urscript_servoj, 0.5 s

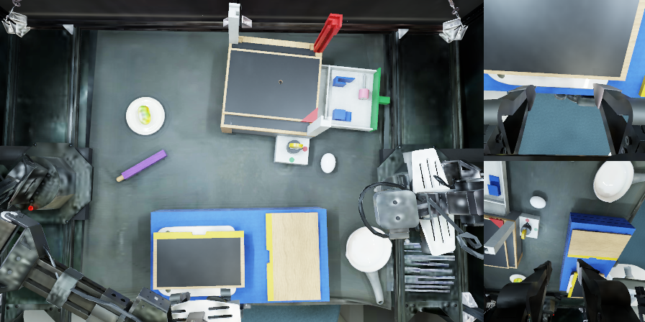R joints 5 -39 24 2 86 -1, -31 -256 296, -5 31 -95, -99 -14 1, 32. L joints -30 22 -17 0 83 54, -231 65 168, 0 -2 -100, 9 -100 2, 63. Camera -4 5 848, 8 -2 -100, 0 -100 2
servoj([0.0857, -0.6837, 0.4130, 0.0326, 1.5021, -0.0257]) # right
rq_move(130) # right
servoj([-0.5249, 0.3851, -0.2952, -0.0027, 1.4551, 0.9433]) # left
rq_move(6) # left

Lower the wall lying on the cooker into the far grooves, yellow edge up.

rq_move(127) # right
servoj([-0.5753, 0.3980, -0.2701, 0.0038, 1.4575, 0.9577]) # left
rq_move(1) # left
